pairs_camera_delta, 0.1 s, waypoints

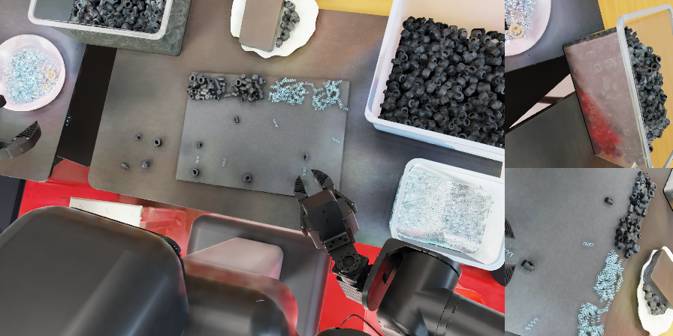R 112 25 797, -21 -61 76, 89 -44 -10, 22. L -457 -122 823, 55 -63 55, 82 55 -18, 94. Camera 850, -16 -10 -98

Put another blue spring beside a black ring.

R: position x=+13 y=-25 z=-12 rotation rx=-13.7 ry=+8.3 rz=-6.7 grip=-4
